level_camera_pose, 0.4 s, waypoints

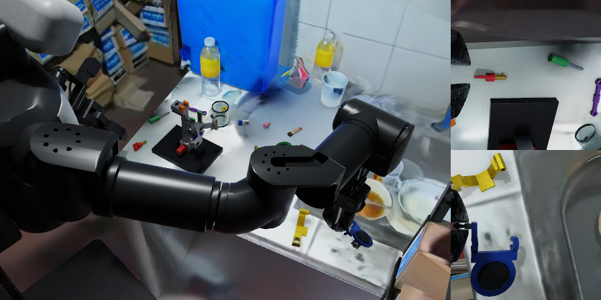R 258 972 604, -1 100 0, 78 1 -63, 7. L -292 1009 920, 54 84 11, 75 -42 -51, 19. Camera 1068, 0 76 65, 100 0 0
R564743401499600500578501437007 L427752480554584511575458449019

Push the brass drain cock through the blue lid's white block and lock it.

R565743401500600500578500437000 L434762480554584510575458449019
